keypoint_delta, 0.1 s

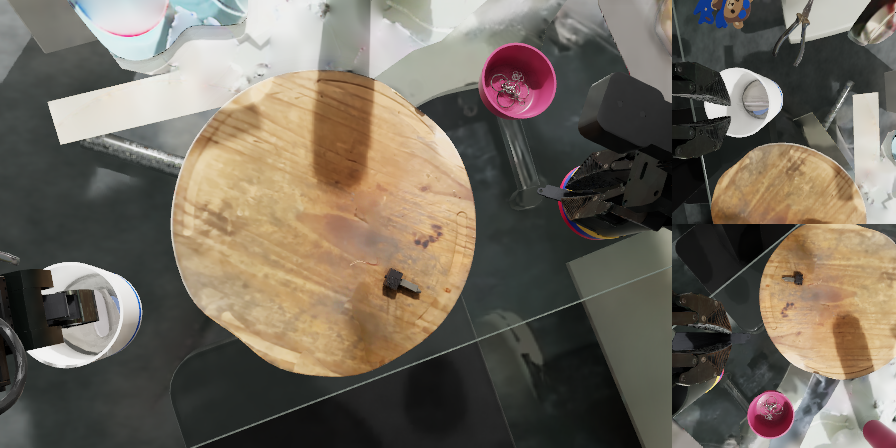R 353 678 121, -15 99 5, 36 1 93, 13. L -148 670 -1, 12 99 3, 97 -12 22, 14. Camera 867, 15 98 12, 99 -15 0

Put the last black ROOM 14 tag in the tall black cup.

R520492507513500513503500488 L500500500505499501496501499
